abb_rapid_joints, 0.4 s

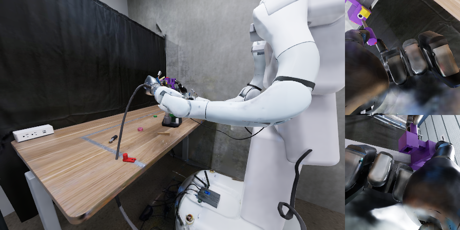R joints -59 -14 -36 -86 21 38 0, 470 87 284, 7 86 50, -100 3 10, 66, tips -31 -124 247, -30 -206 247, -5 -143 145, 21 -138 143, 37 -147 131. L joints 76 25 -9 -107 -12 -24 -22, 482 181 298, 20 -98 0, 98 20 1, 12, tips -39 156 227, -40 180 226, -20 155 132, 0 156 130, 15 166 116. Camera 20 779 294, 52 -82 -26, -84 -54 0
T_ROB_R: MoveAbsJ [-58.5,-14.3,-36.0,-86.2,21.4,37.9,0.3], vmax, fine, tool0;
T_ROB_R: g_MoveTo 65.7;
T_ROB_R: Set_thumb [-30.5,-124.4,246.8];
T_ROB_R: Set_index [-29.8,-206.4,247.0];
T_ROB_R: Set_middle [-5.1,-142.6,144.7];
T_ROB_R: Set_ring [20.6,-137.5,143.3];
T_ROB_R: Set_little [36.7,-147.4,131.1];
T_ROB_L: MoveAbsJ [75.7,25.0,-9.2,-107.2,-11.6,-23.8,-21.8], vmax, fine, tool0;
T_ROB_L: g_MoveTo 12.3;
T_ROB_L: Set_thumb [-39.2,155.5,226.8];
T_ROB_L: Set_index [-40.0,179.7,226.2];
T_ROB_L: Set_middle [-19.8,154.7,132.4];
T_ROB_L: Set_ring [0.2,155.7,130.3];
T_ROB_L: Set_little [14.7,165.9,115.8];

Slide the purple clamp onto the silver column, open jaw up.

T_ROB_R: g_MoveTo 22.1;
T_ROB_R: Set_thumb [-30.6,-124.1,246.8];
T_ROB_R: Set_index [-29.7,-206.4,247.0];
T_ROB_R: Set_middle [-5.0,-142.4,144.9];
T_ROB_R: Set_ring [20.5,-137.6,143.2];
T_ROB_R: Set_little [36.6,-147.5,131.0];
T_ROB_L: MoveAbsJ [76.6,22.8,-8.1,-108.2,-7.6,-25.3,-18.4], vmax, fine, tool0;
T_ROB_L: g_MoveTo 0.0;
T_ROB_L: Set_thumb [-39.3,155.2,227.0];
T_ROB_L: Set_index [-39.9,179.5,226.1];
